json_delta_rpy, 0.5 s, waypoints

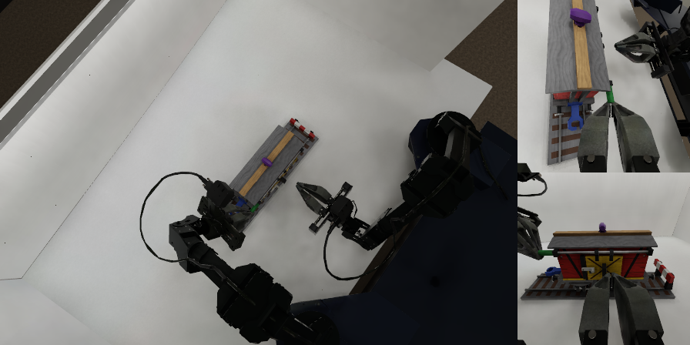R 222 17 112, 99 -5 -10, -5 -100 0, 0. L 286 152 129, -40 -65 -64, -91 18 39, 0. Camera 177 251 1280, 13 -17 -98, -80 -60 0

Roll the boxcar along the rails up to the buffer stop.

{"right": {"position": {"x": 0.4, "y": -0.3, "z": 0.2}, "rotation": {"roll": 0.3, "pitch": -0.3, "yaw": 0.5}}, "left": {"position": {"x": 1.4, "y": -16.2, "z": 3.0}, "rotation": {"roll": 0.1, "pitch": -0.5, "yaw": 1.0}}}
